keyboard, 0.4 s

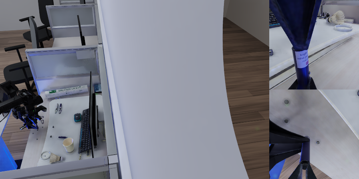R -736 1175 1151, -2 100 -3, 83 0 -56, 7. L -740 1234 1158, 81 6 -58, -58 -1 -81, 12. Camera 1305, 0 60 80, 100 0 0

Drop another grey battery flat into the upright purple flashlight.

R> x7 L> x12
